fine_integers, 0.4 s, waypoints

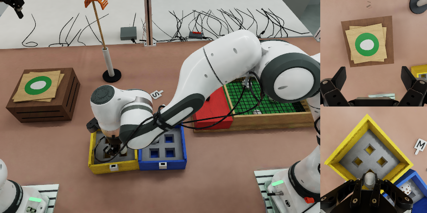R 183 142 86, 1 0 -100, 73 -68 1, 37. L 547 508 470, 1 2 -100, -12 -99 -2, 88. Camera -195 7 869, 60 -4 -80, -7 -100 0
18288,14189,8599,28761,12482,50,3670,54696,50759,46986,-31125,1844,-150,8780

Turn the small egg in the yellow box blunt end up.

18149,14122,15672,28649,12773,-3,3631,54696,50761,46989,-31124,1845,-151,8780
